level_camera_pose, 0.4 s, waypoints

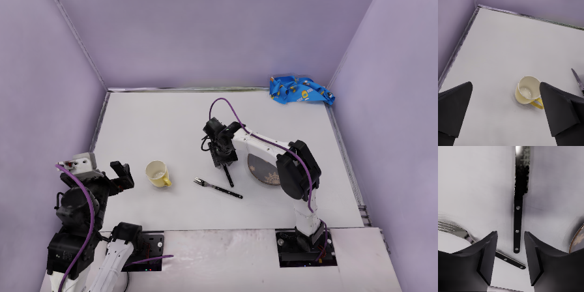R 25 881 451, -10 97 24, 95 1 32, 39. L -317 644 310, -14 21 97, 98 -13 17, 91. Camera 936, 1 85 52, 100 -1 0
R506720363490597524595501532039 L421661327486521597598487517091

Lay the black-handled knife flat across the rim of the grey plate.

R510731364493597523595499532039
